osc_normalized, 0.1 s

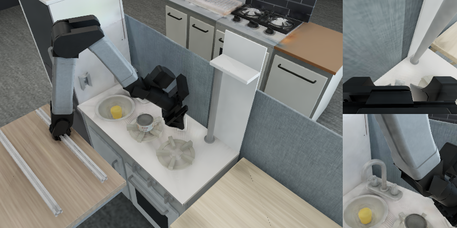R 358 -198 38, 57 -49 -66, -65 -76 1, 57. Camera -179 -695 796, 50 51 -70, 71 -70 0

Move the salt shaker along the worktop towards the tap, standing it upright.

[-0.003, -0.002, -0.002, 0.000, 0.000, 0.000, -0.55]
